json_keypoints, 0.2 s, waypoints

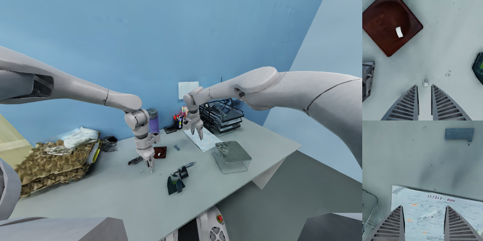R 504 -100 98, 16 -19 -97, 77 64 0, 79. L 272 214 55, 0 0 -100, -59 -81 0, 24. Base. Camera -120 26 603, 86 0 -50, -1 -100 -1
{"right": {"points": [484.8, -76.7, 214.1, 465.7, -131.3, 97.9, 542.0, -67.9, 97.9]}, "left": {"points": [272.0, 214.0, 175.0, 259.3, 196.4, 54.9, 285.7, 232.2, 55.1]}, "base": [0.0, 0.0, 0.000]}

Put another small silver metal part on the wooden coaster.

{"right": {"points": [484.9, -76.6, 214.0, 465.5, -131.4, 97.8, 542.2, -67.8, 97.7]}, "left": {"points": [270.6, 212.5, 163.0, 258.1, 194.4, 42.8, 284.6, 232.2, 43.2]}, "base": [-0.1, 0.1, 0.000]}
